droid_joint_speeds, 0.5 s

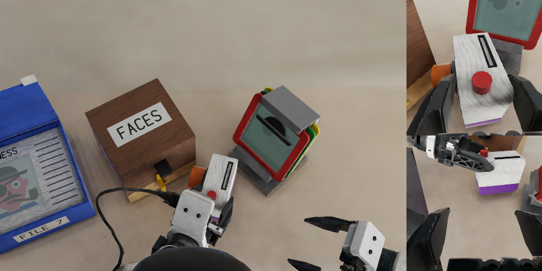R joints 14 -67 0 -10 52 -12 58, 211 -147 103, 31 90 -31, 94 -33 0, 66. L joints -21 20 -41 -42 -46 50 52, 284 -7 85, 87 -35 -35, -37 -93 0, 49. Camera -3 -3 859, 45 3 -89, 7 -100 1

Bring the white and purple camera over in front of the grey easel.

[-0.04, 0.00, 0.03, -0.01, -0.01, 0.02, 0.00, 0.18, 0.03, 0.84, 0.19, -0.09, -0.07, -0.42, -1.25, 0.90]
